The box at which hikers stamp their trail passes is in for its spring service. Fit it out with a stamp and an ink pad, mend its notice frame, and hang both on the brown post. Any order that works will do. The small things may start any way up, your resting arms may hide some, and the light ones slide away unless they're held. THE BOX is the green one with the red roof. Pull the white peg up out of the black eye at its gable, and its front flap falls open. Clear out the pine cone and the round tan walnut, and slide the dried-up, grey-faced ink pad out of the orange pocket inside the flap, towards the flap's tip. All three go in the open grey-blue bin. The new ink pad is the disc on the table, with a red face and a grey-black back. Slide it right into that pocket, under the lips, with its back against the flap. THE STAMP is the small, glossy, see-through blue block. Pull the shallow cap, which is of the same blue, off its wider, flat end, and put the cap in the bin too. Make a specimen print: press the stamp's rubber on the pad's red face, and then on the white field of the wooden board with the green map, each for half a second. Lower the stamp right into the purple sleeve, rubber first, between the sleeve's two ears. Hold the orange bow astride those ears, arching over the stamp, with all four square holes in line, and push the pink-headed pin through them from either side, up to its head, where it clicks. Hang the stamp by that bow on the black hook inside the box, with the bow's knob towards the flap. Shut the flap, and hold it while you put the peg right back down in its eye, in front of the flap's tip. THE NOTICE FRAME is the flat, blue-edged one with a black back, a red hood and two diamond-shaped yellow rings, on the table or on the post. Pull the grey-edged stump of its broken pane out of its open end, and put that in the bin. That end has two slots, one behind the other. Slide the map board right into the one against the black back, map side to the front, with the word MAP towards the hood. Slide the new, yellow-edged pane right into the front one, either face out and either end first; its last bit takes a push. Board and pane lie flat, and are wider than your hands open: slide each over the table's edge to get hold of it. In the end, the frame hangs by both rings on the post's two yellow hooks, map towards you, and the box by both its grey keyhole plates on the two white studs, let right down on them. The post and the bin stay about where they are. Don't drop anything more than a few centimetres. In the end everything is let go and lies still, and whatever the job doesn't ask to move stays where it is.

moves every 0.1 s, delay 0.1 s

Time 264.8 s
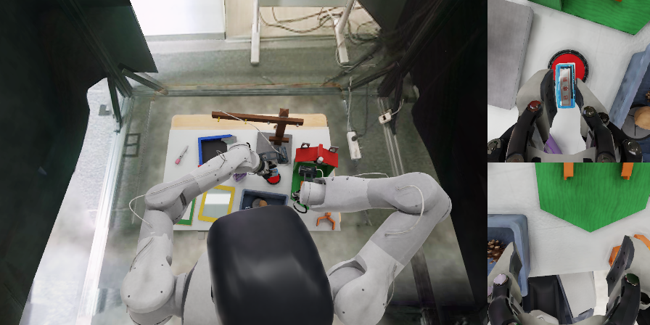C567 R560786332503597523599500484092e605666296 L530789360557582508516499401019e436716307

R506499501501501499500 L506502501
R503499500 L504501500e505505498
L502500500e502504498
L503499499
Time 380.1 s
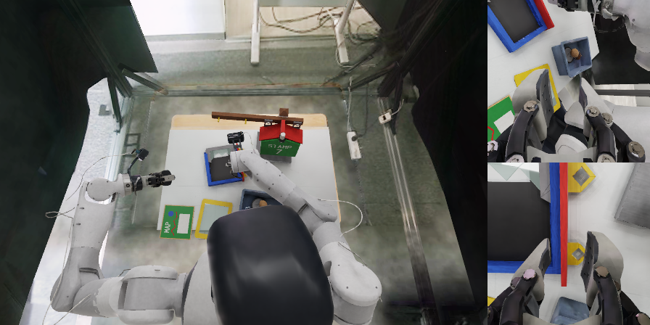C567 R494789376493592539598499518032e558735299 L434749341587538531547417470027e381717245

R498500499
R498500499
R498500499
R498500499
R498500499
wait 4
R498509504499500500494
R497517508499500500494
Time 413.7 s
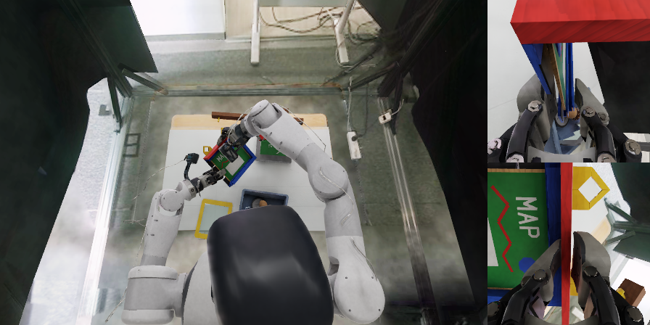C567 R475750377431572497437442552009e560691315 L479766353578527557550418470018e418748241

R502499504 L484497472499498499500
R502499504 L488495468499496497500
R502499502 L489494465499495497500
R502500502 L493497478499497499500
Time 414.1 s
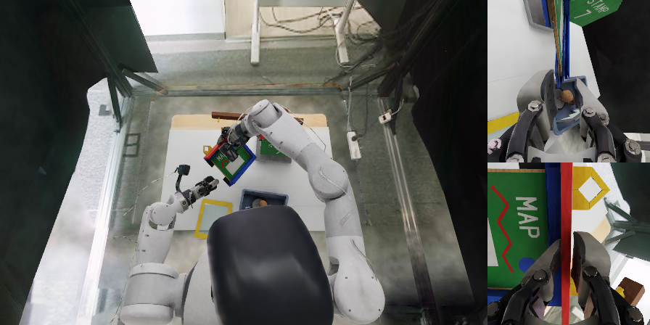C567 R475750377431572497438442552009e560691315 L473764342576525560548417473018e416745227

R502499503 L494503478503498501505
R502499503 L493507471506497502505
R502500502 L492513463505496503500
R502500502 L495508475503498502500
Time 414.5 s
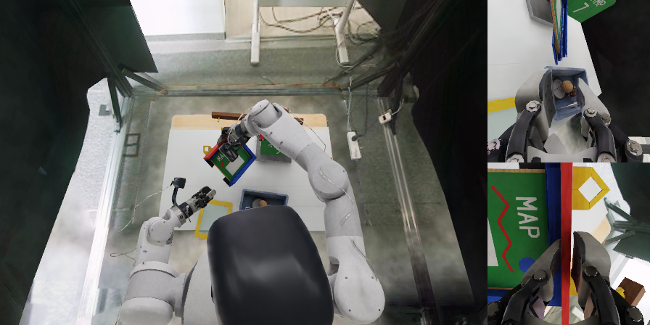C567 R475750377431572497438442552009e560691315 L470765331573522564551419470022e417741214

R502499503 L495508476501497499500
R502499503 L493509471501495497500
R502499503 L492515464499495497500
R502499503 L494510476499497499500
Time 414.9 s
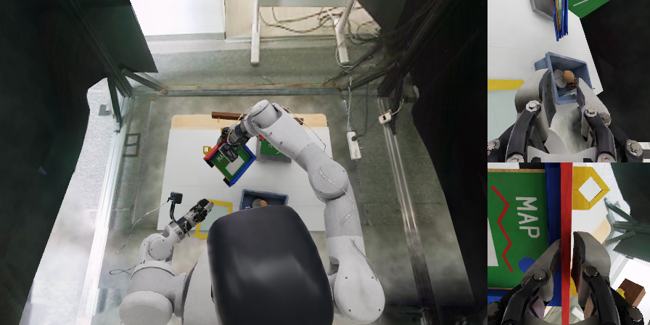C567 R475750377431572497437442552009e560691315 L468768320570518569550419470022e421735202

R502499503 L494510477495495494500
R502499503 L494510471493493488500e515483477
R502499503 L495511476494495492500
R502499503 L495510480492495492500
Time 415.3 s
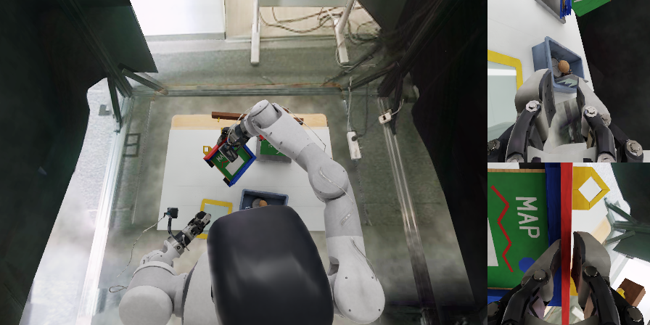C567 R475750377431572497437442552009e560691315 L466772310567515573543413478022e425729194

R502499503 L494508478491494488500
R502499502 L494515473489494487505
R502499502 L495518474488494486505
R502500502 L497524474489494487500
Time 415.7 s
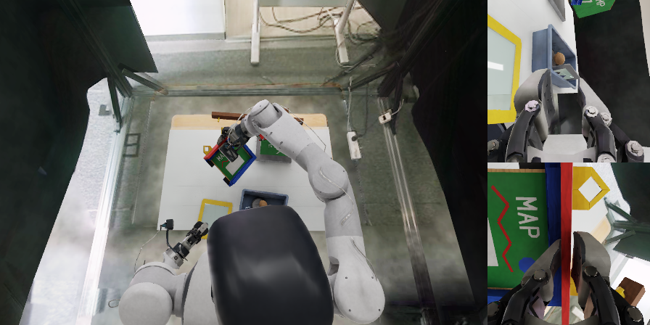C567 R475750377431572497438442552009e560691315 L463775302563514577528404494025e427724189

R502500502 L497529475491494488500
R501500502 L498524480493496491500
R501500502 L499527485495498495500
R502500501 L499532488497498496500
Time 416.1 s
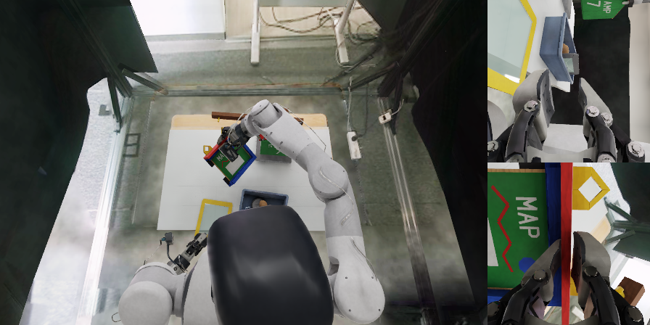C567 R475750378431572497438442553009e560691315 L461784294559514580514401507026e428722187

L499534489497498496500
R501500502 L499524492497498497500
R501499503 L499520494
R501499502 L500519495
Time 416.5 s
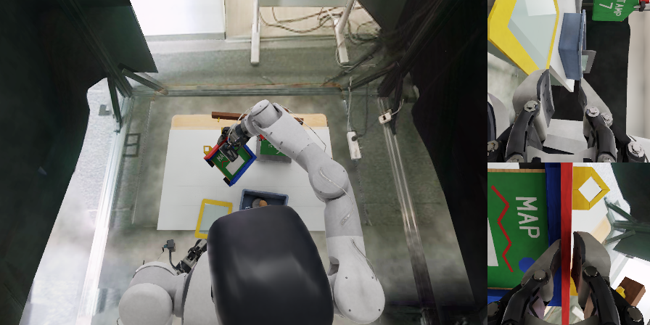C567 R475750377431572497438442553009e560691315 L460795291557514581509401511026e429726190

L500518495499500499500
L500514496
L500512497499499499500e507507504
L500509497e508506504
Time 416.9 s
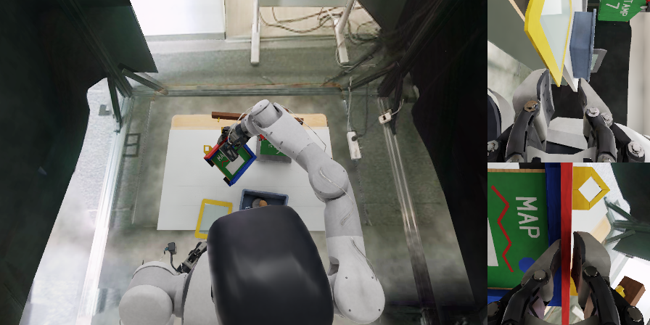C567 R476750378431572498438442553009e560691315 L460802289557514581508401512026e429729193

L499508498
L498507498
L499507498
L499507498
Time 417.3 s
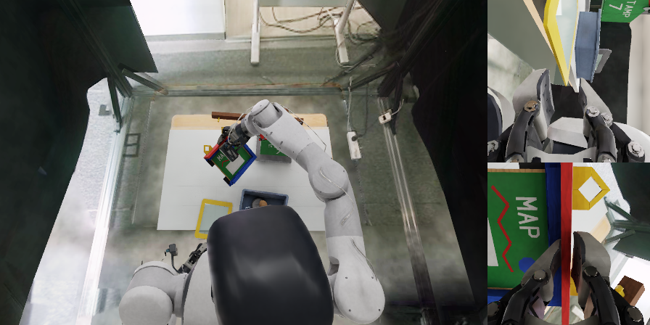C567 R476750378431572498438442552009e560691315 L460805288556514582507401512026e431731194

L500506498500500499500
L500503499
hold
hold
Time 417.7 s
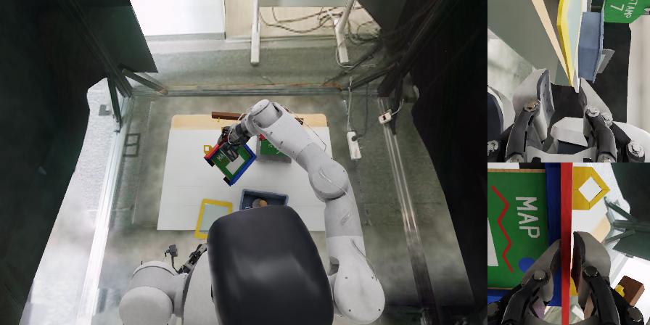C567 R476750378431572498438442552009e560691315 L460807288556514582507401512026e431732195

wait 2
L505500506
L509500511
L510498513501499500500
L508499510
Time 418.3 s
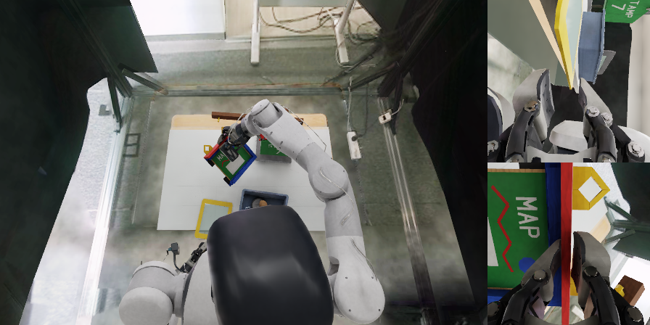C567 R476750378431572498438442552009e560691315 L461807290556514581507401512026e432733196

L507500509
L505500508
L504500507
L504500506
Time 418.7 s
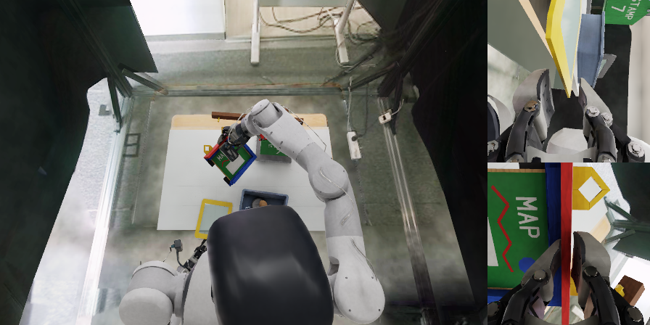C567 R476750378431572498438442552009e560691315 L464807293556514582507401512026e434734197

L504501506
L504501506
L502500504500499500474
L501500501500499500474
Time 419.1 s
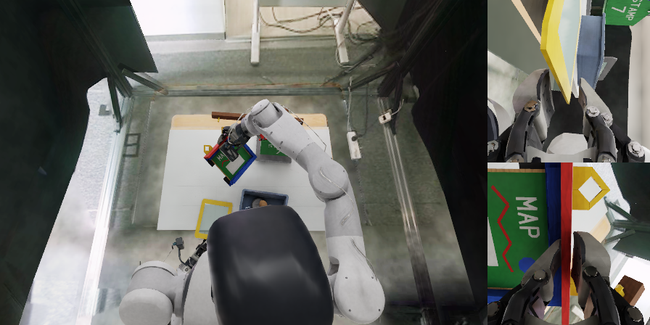C567 R476750378431572498438442552009e560691315 L466807296556513582507401512020e435736198

L500500500500500500486
hold
hold
hold
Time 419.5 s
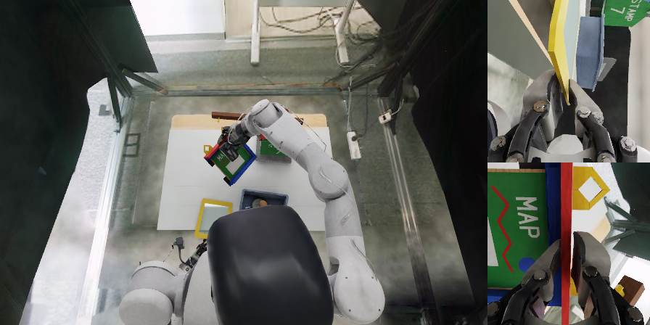C567 R476750378431572498438442552009e560691315 L466807296555513582506401511005e436736198

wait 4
L500485499
L500469499
L497459504502503503496
L493458508504506506500
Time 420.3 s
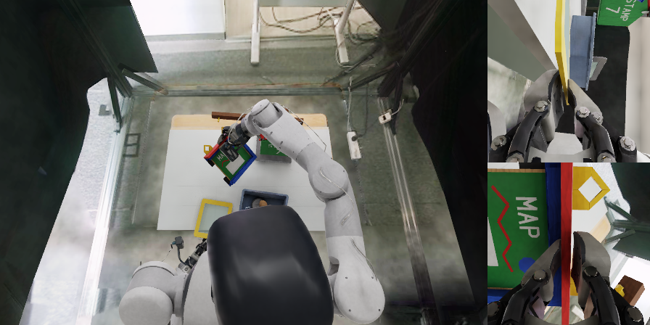C567 R476750378431572498438442552009e560691315 L466802296555514582506401512003e435732194

L488458515507510510500
L487463517508513512500
L485464519508513512498
L486465519508513512498
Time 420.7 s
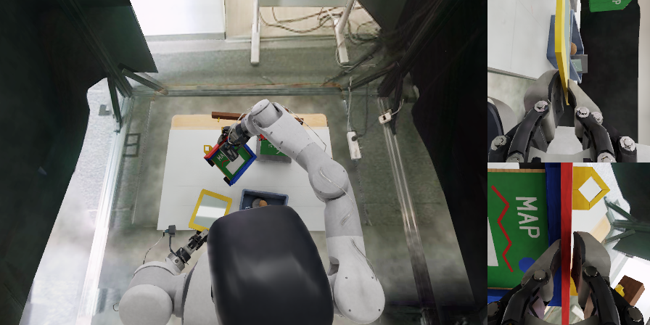C567 R476750378431572498438442552009e560691315 L462786300566517573522402503003e425728192

L486464520509513513498
L486464520509513513498
L486463520508513512498
L486464520508514512498
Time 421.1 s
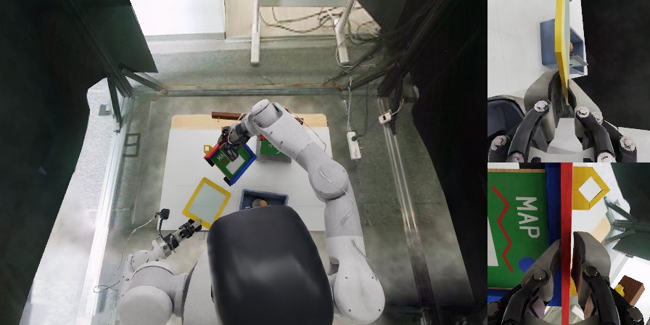C567 R476750378431572498438442552009e560691315 L457774307576523561538408488003e413726198

L486464520509514512498
L486465520509513512498e471498525
L492478512506507507498e485500515
L498489506503502502498
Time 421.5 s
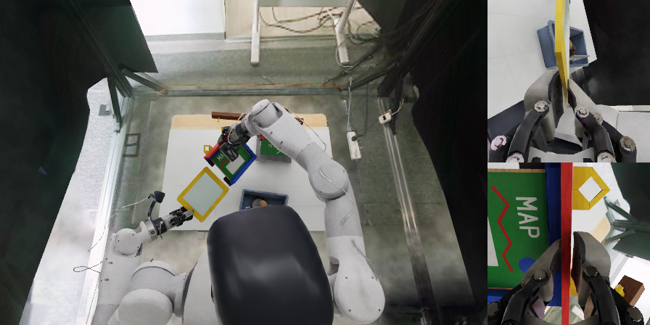C567 R476750378431572498438442552009e560691315 L452762313582530549548417471003e401725206

L501497501
L501497501
L501497501
L501497501
L501497501
L501498500
L501498500
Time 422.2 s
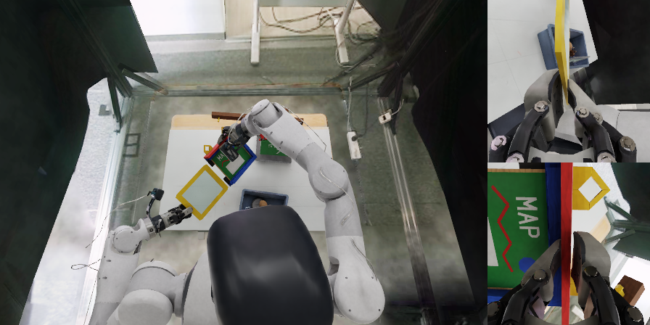C567 R476750378431572498438442552009e560691315 L451761314582530549548418470003e400725208

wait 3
L503500506500500501498
L506500512499499502498
L509500514
L509500514500500502498
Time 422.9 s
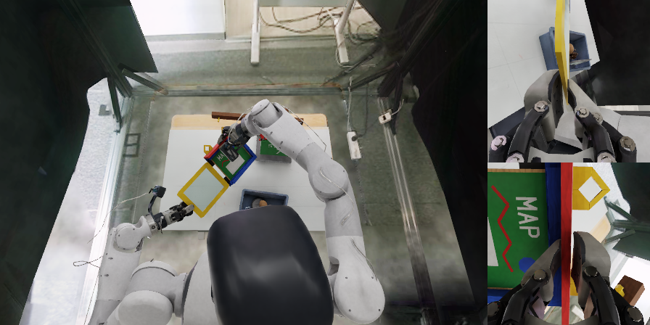C567 R476750378431572498438442552009e560691315 L453760317581532549550418471003e399726210

L505500508
L502499503
L499503501
L497506502
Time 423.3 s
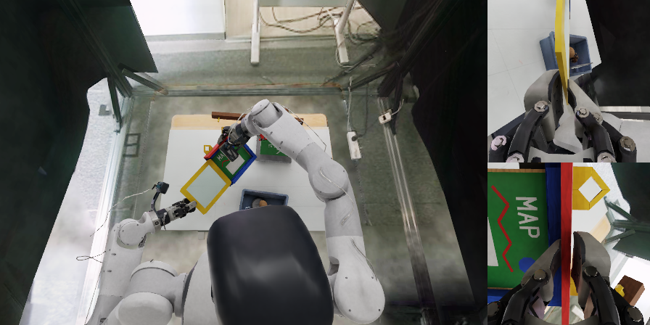C567 R476750378431572498438442552009e560691315 L455760320581533549551419471003e399728212

L500505505
L504503507
L505502508
L505502508
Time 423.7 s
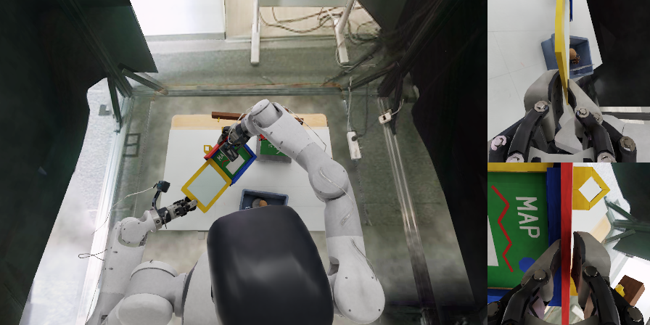C567 R476750378431572498438442552009e560691315 L455762321581533549551419471003e399729214

L503501506
L503501505
L504501505
L505501505
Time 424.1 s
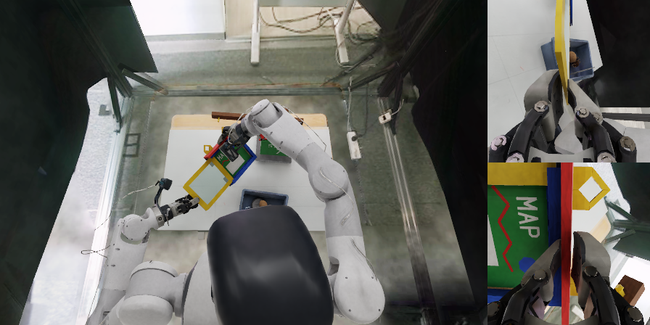C567 R476750378431572498438442552009e560691315 L457762324581533549551419471003e399731217

L505500505
L504500505
L502501503
hold
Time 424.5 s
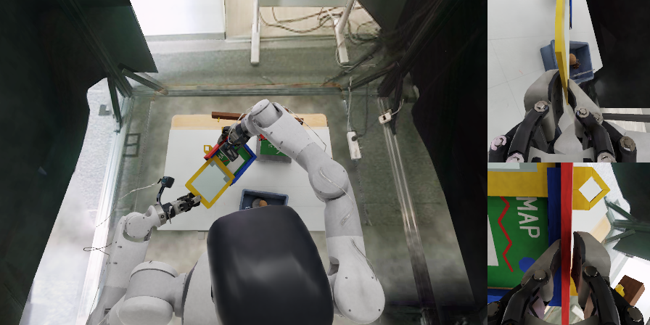C567 R476750378431572498438442552009e560691315 L459762326581533549551419471003e399732218

hold
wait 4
L509501512
L518502524
L514501520
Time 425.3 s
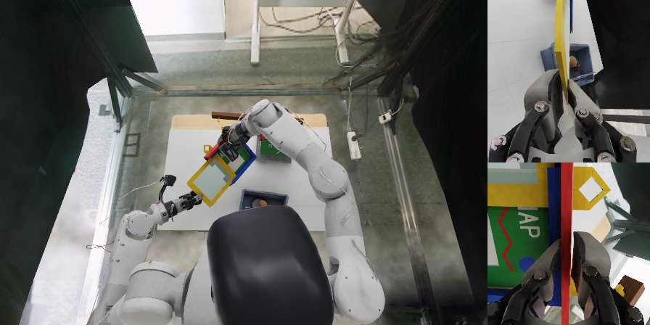C567 R476750378431572498438442552009e560691315 L461763329580534549551419471003e400733221

L515501520
L518503526
L515500520
L513500518
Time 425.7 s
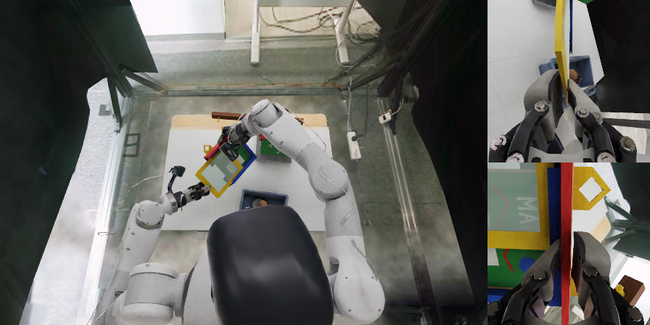C567 R476750378431572498438442553009e560691315 L468764338580534549551419471003e402739231

L514502520
L514501519
L509500513
L507500511
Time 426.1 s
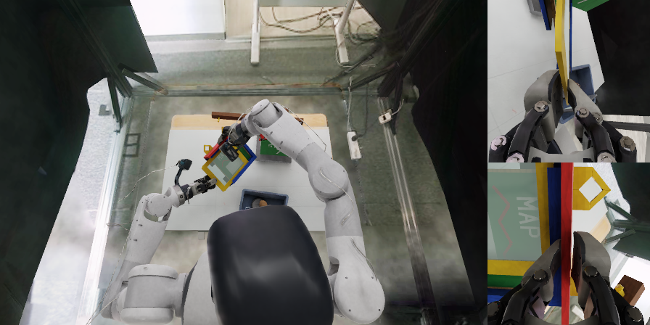C567 R476750378431572498438442553009e560691315 L473765344580533549551419471003e405742238

L506500510
L506499509
L505500508
L503500505
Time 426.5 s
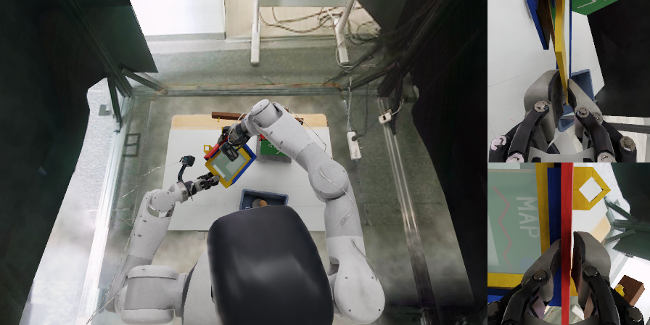C567 R476750378431572498438442553009e560691315 L476765348581533549551419471003e407743241

L502499504
L503500505
L504500506
L504500507
